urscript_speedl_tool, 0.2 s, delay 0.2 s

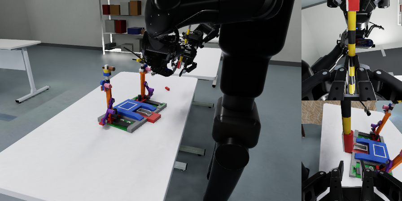R 130 302 1037, -49 51 -71, -87 -22 44, 35. L 149 164 994, 51 2 86, -84 -21 50, 11. Camera 470, 0 40 92, 100 0 0

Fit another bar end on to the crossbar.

speedl(in_tool([-0.115, 0.050, -0.035, 0.32, -0.47, -0.41]), a=5) # right
rq_move(150) # right
speedl(in_tool([0.000, 0.000, 0.000, 0.00, 0.00, 0.00]), a=5) # left
rq_move(255) # left
